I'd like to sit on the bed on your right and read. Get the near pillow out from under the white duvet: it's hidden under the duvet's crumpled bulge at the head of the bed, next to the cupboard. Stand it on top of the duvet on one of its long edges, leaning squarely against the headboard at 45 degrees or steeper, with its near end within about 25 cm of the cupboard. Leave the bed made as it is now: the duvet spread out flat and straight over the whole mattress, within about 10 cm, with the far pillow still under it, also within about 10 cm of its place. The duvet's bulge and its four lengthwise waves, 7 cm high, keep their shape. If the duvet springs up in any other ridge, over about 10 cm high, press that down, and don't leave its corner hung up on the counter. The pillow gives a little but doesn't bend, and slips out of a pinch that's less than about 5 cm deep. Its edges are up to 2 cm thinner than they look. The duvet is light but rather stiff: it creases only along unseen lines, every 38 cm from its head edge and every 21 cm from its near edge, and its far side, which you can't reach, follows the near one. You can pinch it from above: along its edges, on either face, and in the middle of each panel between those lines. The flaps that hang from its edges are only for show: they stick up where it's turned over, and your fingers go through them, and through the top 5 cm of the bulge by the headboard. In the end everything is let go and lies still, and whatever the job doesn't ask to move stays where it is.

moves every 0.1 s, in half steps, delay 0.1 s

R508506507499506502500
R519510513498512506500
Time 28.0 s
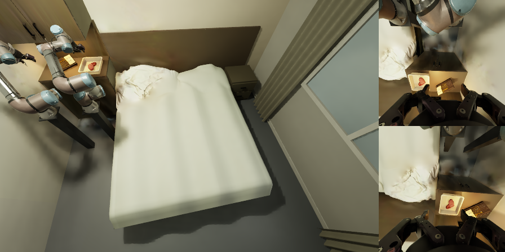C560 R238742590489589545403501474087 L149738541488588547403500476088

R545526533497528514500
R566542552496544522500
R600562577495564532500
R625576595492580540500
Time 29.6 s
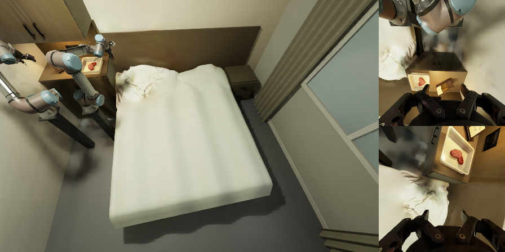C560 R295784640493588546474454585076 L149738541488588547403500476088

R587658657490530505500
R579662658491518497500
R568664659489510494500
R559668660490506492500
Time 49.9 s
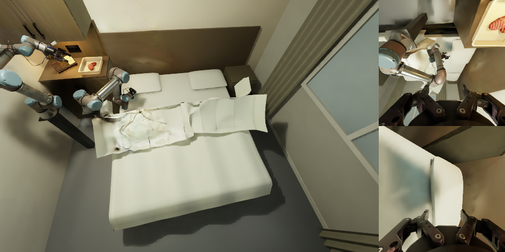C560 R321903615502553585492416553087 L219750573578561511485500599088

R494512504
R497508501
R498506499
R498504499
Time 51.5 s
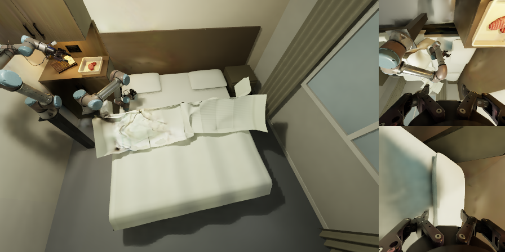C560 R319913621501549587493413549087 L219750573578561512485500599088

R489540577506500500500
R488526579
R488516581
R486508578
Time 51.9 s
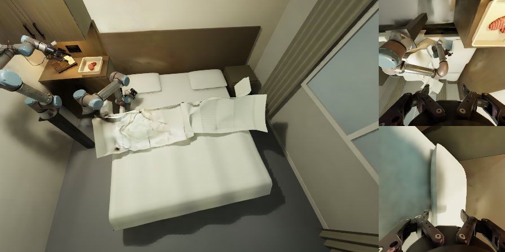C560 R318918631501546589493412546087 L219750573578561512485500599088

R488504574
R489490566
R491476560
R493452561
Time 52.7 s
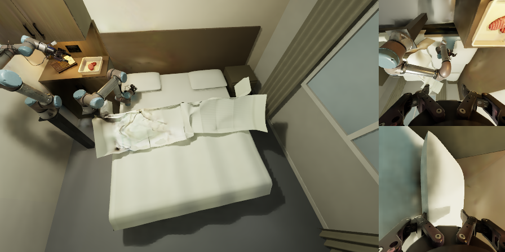C560 R315912645501547588493412547087 L219750573578561512485500599088

R491410567
R491408565
R492406563
R493404559
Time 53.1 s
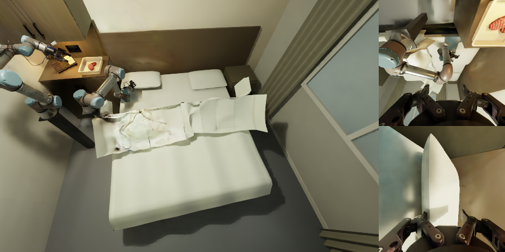C560 R314901654501547588493412547087 L219750573578561512485500599088

R492404557
R497416550
R499430542
R507452534
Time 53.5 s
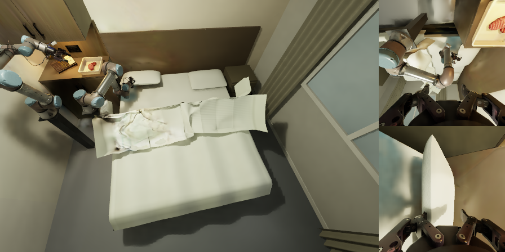C560 R314891660501547588493412547087 L219750573578561512485500599088

R516470527
R522482523
R529490521
R534494519
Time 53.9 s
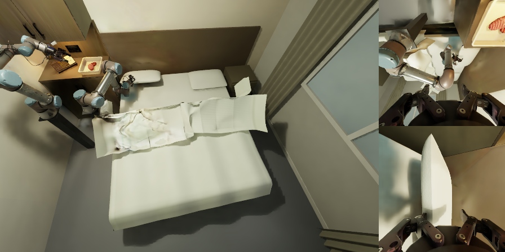C560 R315888663501547588494412547087 L219750573578561512485500599088

R534496519
R534498517
R534500517
R535502515
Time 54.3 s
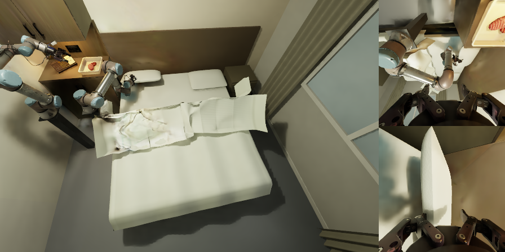C560 R318887665501546589493412546087 L219750573578561512485500599088

R535504515
R535504515
R535504515
R533504514
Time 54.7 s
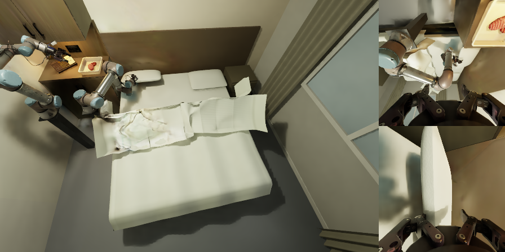C560 R322888666501546589493412546087 L219750573578561512485500599088

R533504514
R533504514
R533504514
R533502514
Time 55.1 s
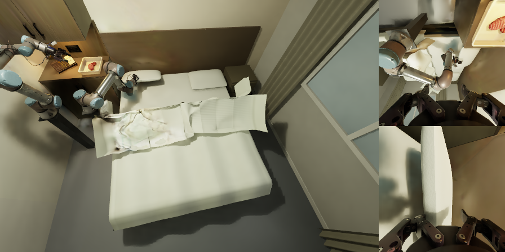C560 R326888668501546589493412546087 L219750573578561512485500599088

R531502514
R529502513
R528502512
R527502514
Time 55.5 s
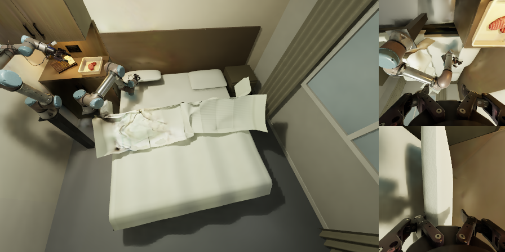C560 R330889670501546589493412546087 L219750573578561512485500599088

R527502514
R527504514
R527502514
R528504512
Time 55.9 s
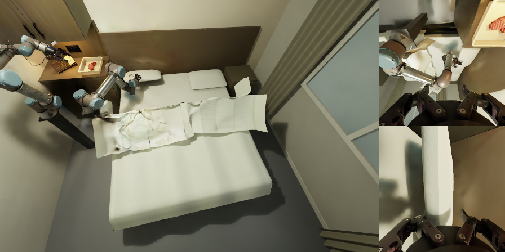C560 R333889671501546589493412546087 L219750573578561512485500599088

R528504512
R528504512
R528502512
R527502514
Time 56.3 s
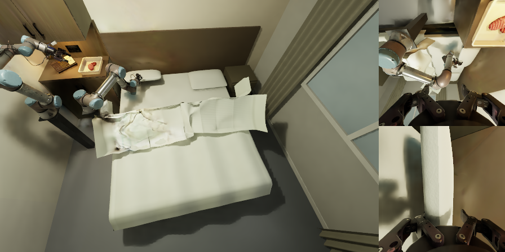C560 R336889673501546589493412546087 L219750573578561512485500599088

R525502513
R524502515
R522502515
R517500512500500500460
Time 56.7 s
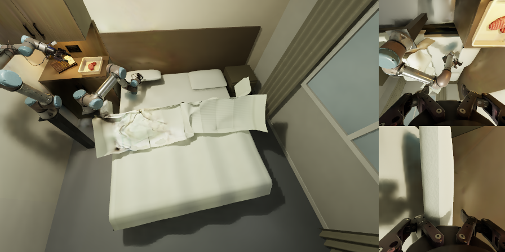C560 R339890675501546589493412546087 L219750573578561512485500599088

R512500509500500500460
R509500505500500500460
R506500502
R504500501500500500460
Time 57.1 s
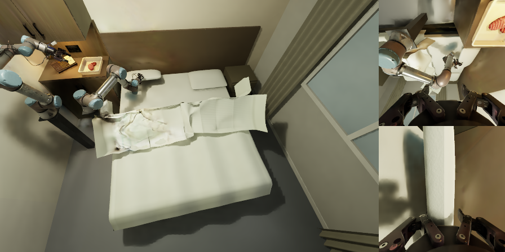C560 R340890676501546589494412546067 L219750573578561511485500599088

R502500501500500500460
R500500500500500500460
R500500500500500500460
R499500497500500500460
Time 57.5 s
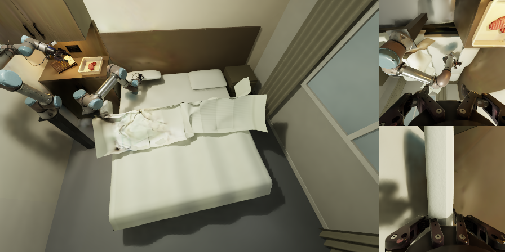C560 R341890676501546589494412546043 L219750573578561512485500599088

R499500497500500500460
R499500497500500500460
hold
hold
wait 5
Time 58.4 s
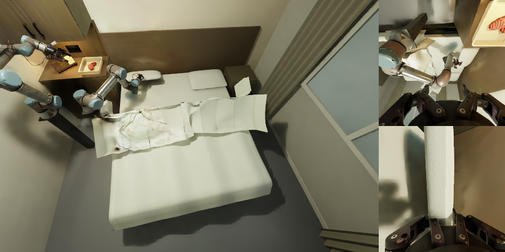C560 R341890675501546589494412546043 L219750573578561512485500599088

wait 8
R502484501494500498490
R502472501490500498490
R501438498476500496490
R499412496466500494490
R501388492456500492490
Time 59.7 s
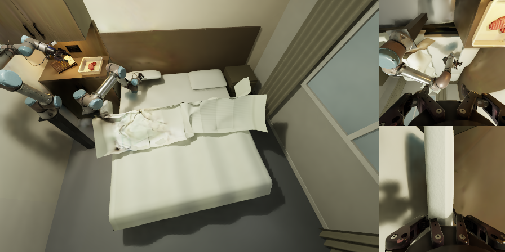C560 R341885676502552586493415552043 L219750573578561512485500599088

R500372489450500492490
R500362483444498490490
R499358478440498491490
R502356467434498489490
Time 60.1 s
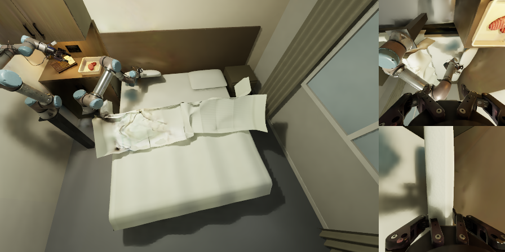C560 R341870675504569572490428569043 L219750573578561511485500599088

R503354456429500489490
R503354444426500488490 L510508502
R505352434423500489490 L520516503501500496500
R508346420427498490490 L544540508503500492500
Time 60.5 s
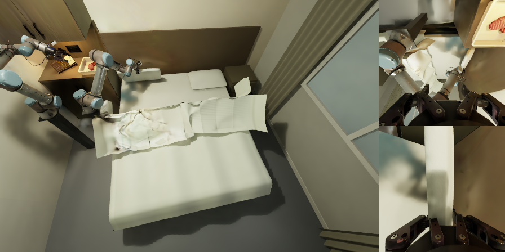C560 R342853670507587549488452587043 L219750573578561512485500599088

R511340410431498490490 L569562510502500488500
R514340399439498493490 L591582514502500482500
R514342390443498492490 L608596514503500480500
R516350374451498495490 L618604515504500478500
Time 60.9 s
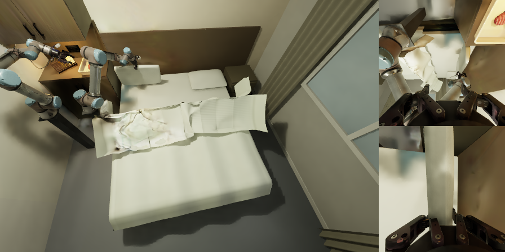C560 R343835659510597523486479597043 L227757575581557513485500599088

R519358360455498496490 L623610513503500475500
R523374342467500497490 L626612512503500475500
R529386327477500498490 L628614510503502475500
R528402317485500499490 L628614510503502475500
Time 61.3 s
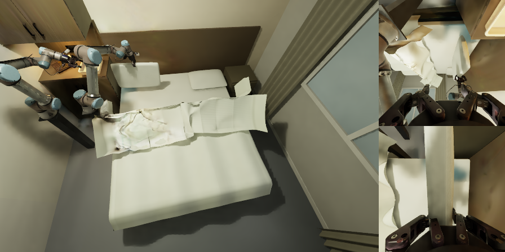C560 R346818642512599506485496599043 L242770578587548514485500599088

R530416307491500501490 L628614510503502475500
R529426302 L628614510503500474500
R531432298 L626614510503500474500
R527438308 L623612508504500476500
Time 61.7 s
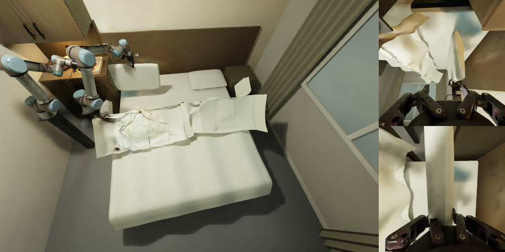C560 R350808619511599502485499599043 L257784580591539514485500599088

R526444318 L618608509504500476500
R520456352497500501490 L597588508502500482500
R515466382 L579572505502500484500
R511480423 L552548502502500490500
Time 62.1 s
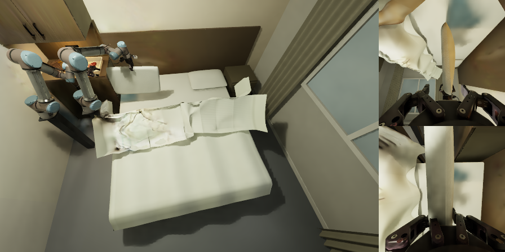C560 R352801599511599502485500599043 L270796581594530515485500599088

R506488453 L532530501500500494500
R503494475 L517516500
R502498488 L508508501
R500500494 L504504499
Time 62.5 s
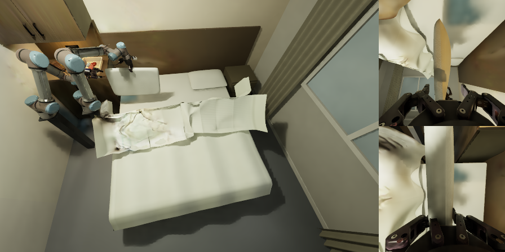C560 R353799594511599501485500599043 L274799581595528515485500599088

R501502496
hold
hold
hold
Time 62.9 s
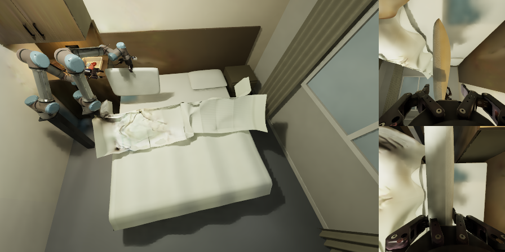C560 R353800593511599501485500599042 L275799581595528515485500599088

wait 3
L508502501
L519504501
L542512501
L564518500
L576522502
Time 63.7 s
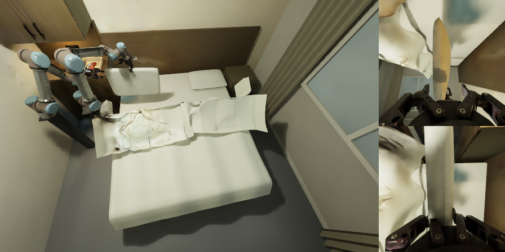C560 R353800593511599501485500599042 L277800581595528515485500599088

L582524502
L579524505
L576522507
L572520507
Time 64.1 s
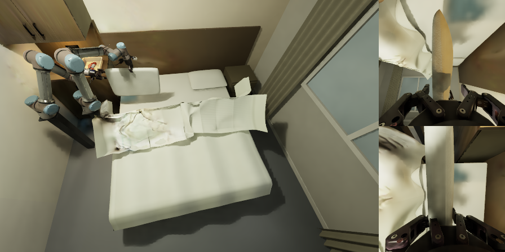C560 R353800593511599501485500599042 L287803582595528515485500599088

L569520508
L561518507
L555516507
L538512505500500500460
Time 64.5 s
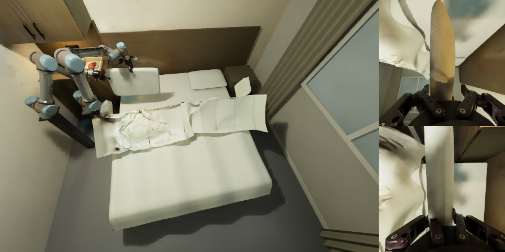C560 R353800593511599501485500599042 L294805583595528515485500599088

L525508503500500500460
L514504503500500500460
L508502501
R494502498 L505500498500502500460
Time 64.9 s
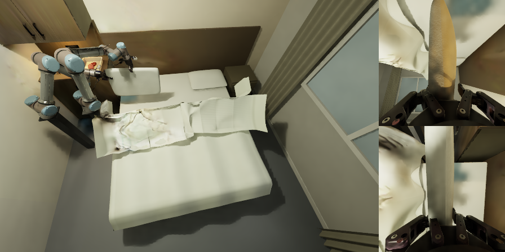C560 R354799593511599501485500599042 L298806583595528515484500599066

R494502498 L499500497500502500460
R494502500 L499500496500502500460
R494502500 L499500496500502500460
R494502500 L499500496500502500460
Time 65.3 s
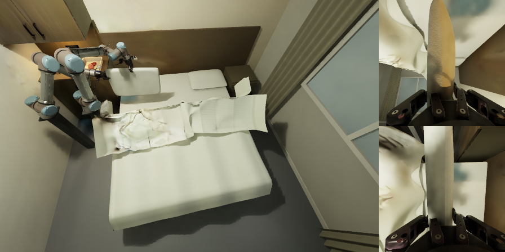C560 R354799593511599501485501599042 L297806584595528515485500599046

R494502500 L499500497500500500460
R494502500 L499498497500500500460
R496502501 L499498497
R496502501
R496500501
R496500501
R496500501
R496500501
R496500501
R496500501
R496500501
R496500501
R496500501
R496500501
R496500501
R496500501
R496500501
R496500501
R496500501
R479498499499500508490 L482480496500502506490
R463494495498500516490 L465462491499502515490
